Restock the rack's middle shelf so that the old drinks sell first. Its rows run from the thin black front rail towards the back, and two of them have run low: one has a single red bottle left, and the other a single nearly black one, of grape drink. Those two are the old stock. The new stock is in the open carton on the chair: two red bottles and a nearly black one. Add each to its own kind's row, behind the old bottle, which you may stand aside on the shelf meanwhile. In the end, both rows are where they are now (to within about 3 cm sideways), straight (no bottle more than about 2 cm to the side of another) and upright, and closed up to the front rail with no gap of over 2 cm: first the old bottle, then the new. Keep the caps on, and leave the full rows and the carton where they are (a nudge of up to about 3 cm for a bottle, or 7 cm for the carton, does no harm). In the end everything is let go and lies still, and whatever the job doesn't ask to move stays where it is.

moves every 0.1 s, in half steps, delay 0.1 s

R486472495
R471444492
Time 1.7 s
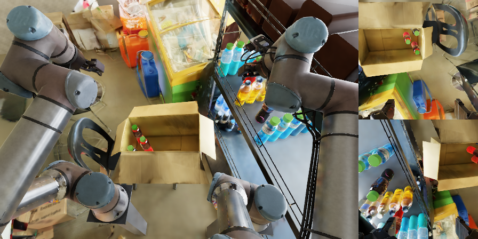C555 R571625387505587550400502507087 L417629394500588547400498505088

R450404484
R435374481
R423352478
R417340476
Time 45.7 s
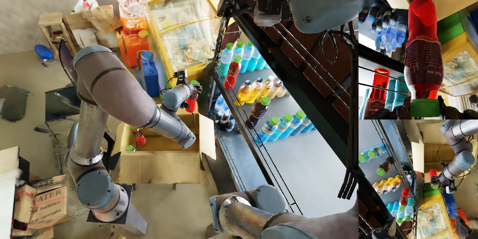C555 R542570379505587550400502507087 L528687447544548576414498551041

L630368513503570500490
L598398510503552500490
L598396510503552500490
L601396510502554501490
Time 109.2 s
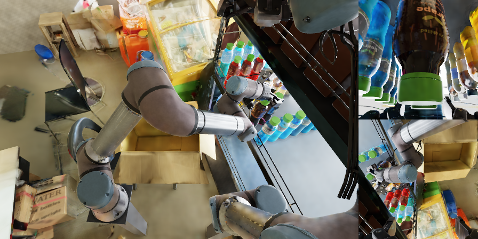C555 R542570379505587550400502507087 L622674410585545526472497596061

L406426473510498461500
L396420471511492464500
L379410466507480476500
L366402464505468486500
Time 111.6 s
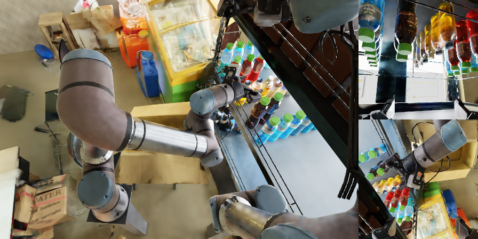C555 R542570379505587550400502507087 L579643399577527557441497581088

hold
hold
hold
hold
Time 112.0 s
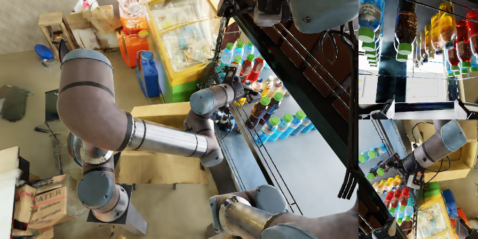C555 R542570379505587550400502507087 L579643399577527557441497581088

done
